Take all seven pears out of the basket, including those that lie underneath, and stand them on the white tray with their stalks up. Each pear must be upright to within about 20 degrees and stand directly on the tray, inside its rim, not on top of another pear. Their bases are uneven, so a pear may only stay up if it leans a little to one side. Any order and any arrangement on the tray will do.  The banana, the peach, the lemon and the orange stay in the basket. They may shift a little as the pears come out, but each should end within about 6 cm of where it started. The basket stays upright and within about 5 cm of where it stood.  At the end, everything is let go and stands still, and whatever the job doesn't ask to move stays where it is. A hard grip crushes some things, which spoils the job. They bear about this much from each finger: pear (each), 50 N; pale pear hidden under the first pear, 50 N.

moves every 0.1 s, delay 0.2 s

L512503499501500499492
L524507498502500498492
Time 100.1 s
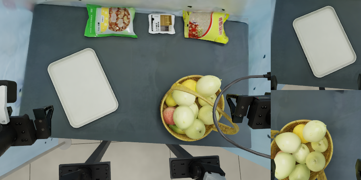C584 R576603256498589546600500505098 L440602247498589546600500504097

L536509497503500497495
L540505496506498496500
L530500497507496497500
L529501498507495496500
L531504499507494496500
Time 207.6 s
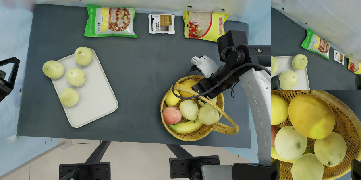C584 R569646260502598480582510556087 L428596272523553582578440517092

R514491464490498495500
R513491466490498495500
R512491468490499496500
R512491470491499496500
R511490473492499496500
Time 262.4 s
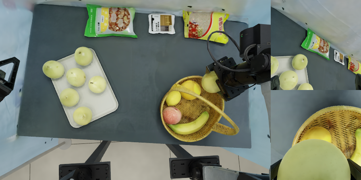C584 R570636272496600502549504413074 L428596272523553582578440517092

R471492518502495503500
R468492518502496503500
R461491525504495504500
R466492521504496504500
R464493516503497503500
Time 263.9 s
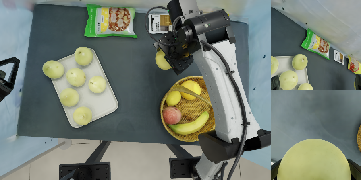C584 R528637290489599506565512425074 L428596272523553582578440517092

R456503489501496503500
R455508485500495503500
R456512482499494502500
R457515479498494502500
R465508486500496503500
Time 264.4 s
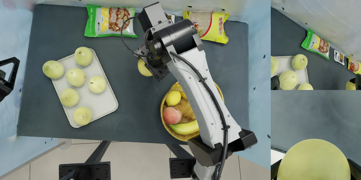C584 R514640283488599502571510430074 L428596272523553582578440517092

R465508485500495503500
R465508483500495503500
R461510477499493503500
R465507480499494503500
R463506480499494504500
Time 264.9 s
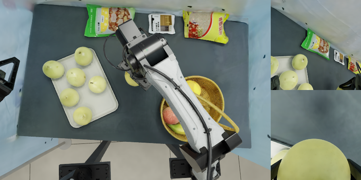C584 R501646273489599497578507437074 L428596272523553582578440517092

R463507480498494504500
R460511476497493503500
R466511479497494502500
R464510477497494503500
R464507477498493504500
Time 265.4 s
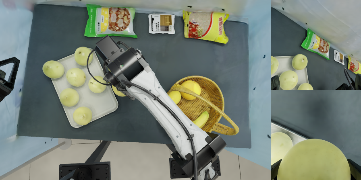C584 R490650264489599492583505445074 L428596272523553582578440517092

R465506478498494504500
R464507477498493504500
R467507479498494504500
R470504483499495504500
R476499490500497504500
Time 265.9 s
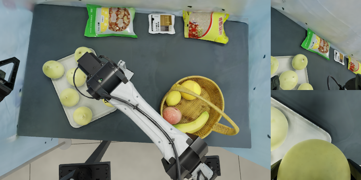C584 R482654256490599487588502452074 L428596272523553582578440517092

R478499493500498505500
R480499493500498505500
R480500492500498504500
R481502491500498504500
R482504491500498503500
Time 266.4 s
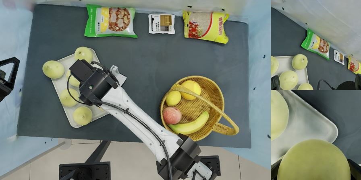C584 R477656252490598485590503456074 L428596272523553582578440517092

R483504493500499504500
R486507493500499503500
R487509493
R489506493
R489502494
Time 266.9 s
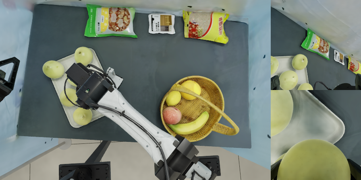C584 R475658251489598486590504457074 L428596272523553582578440517092

R490501495
R491501495
R491501494
R491501494
R492501495
R495501497
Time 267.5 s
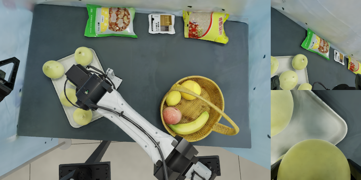C584 R474658251488598486590505457074 L428596272523553582578440517092

R498501499
hold
hold
hold
hold
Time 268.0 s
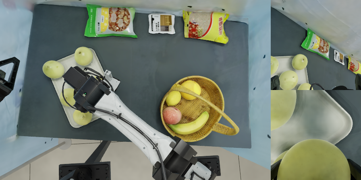C584 R472658250487598485590506458074 L428596272523553582578440517092

R500503501
R501506501
R501508502
R501509501
R500508502
R501507503
R501508503
R501508503
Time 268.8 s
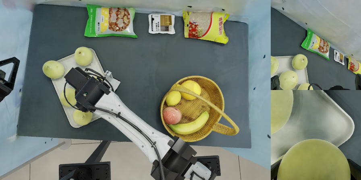C584 R472661250487598485590505458074 L428596272523553582578440517092

R501507503
R501507503
R501508504
R501508503
R501508503
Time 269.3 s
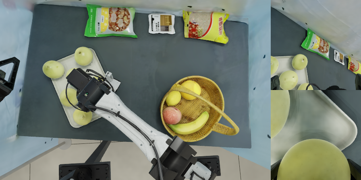C584 R472664250487598485590505458074 L428596272523553582578440517092

R501509503
R501508503
R501509503
R501509503
R502508503
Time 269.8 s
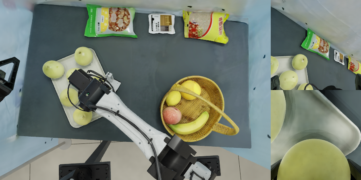C584 R472668250487598485590506458074 L428596272523553582578440517092

R502505503
R500500500
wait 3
R500500501500500500515
R501500501500500500515
R501500501500500500510
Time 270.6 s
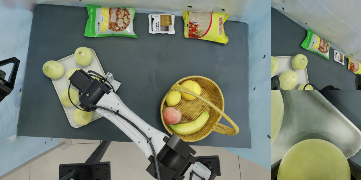C584 R472668250487598485590506458083 L428596272523553582578440517092

hold
R502500501
R502500501
R503490502
R504479503
R504472503
R505467503
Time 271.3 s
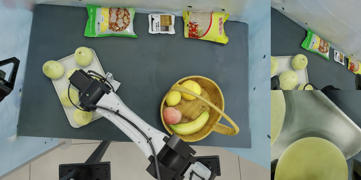C584 R472668250486598485590506458087 L428596272523553582578440517092

R508471503500500499500
R511474502
R513473505501500500500
R513470508502499502500
R517465511503499504500
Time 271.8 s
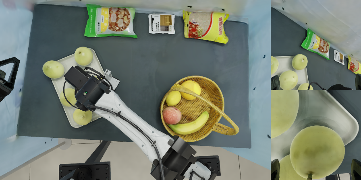C584 R472660251486598486590507457087 L428596272523553582578440517092

R519457513505498507500
R525448514507498510500
R531446512508497511500
R536447512509497512500
R536449515510496513500
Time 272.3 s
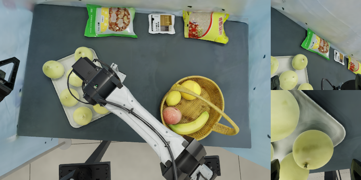C584 R481649256479597489589514456087 L428596272523553582578440517092

R534452516511496514500
R532454515512495514500
R519466509510495511500
R507476505508495508500
R499485502505496505500
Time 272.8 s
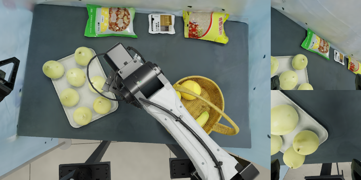C584 R495636261469595497586527457087 L428596272523553582578440517092

R497489501504496504500
R498489501504497503500
R498490501504498503500
R499490501503499502500
R500492500
